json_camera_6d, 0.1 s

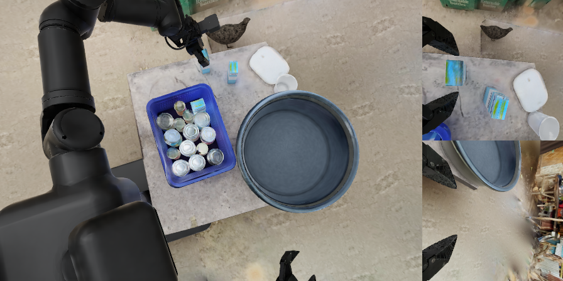R 357 443 863, 68 -35 65, 53 84 -11, 94. L -25 -380 1035, 33 2 94, 28 95 -12, 79. Camera 1113, 1 -12 -99
{"right": {"position": [0.357, 0.443, 0.863], "rotation": [0.505, -0.418, -0.756, 0.531, 0.840, -0.110], "gripper": 0.094}, "left": {"position": [-0.025, -0.380, 1.035], "rotation": [0.901, -0.303, -0.311, 0.281, 0.953, -0.115], "gripper": 0.079}}

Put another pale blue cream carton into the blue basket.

{"right": {"position": [0.357, 0.443, 0.863], "rotation": [0.505, -0.418, -0.756, 0.531, 0.840, -0.110], "gripper": 0.095}, "left": {"position": [-0.028, -0.379, 1.042], "rotation": [0.904, -0.300, -0.304, 0.278, 0.954, -0.115], "gripper": 0.078}}
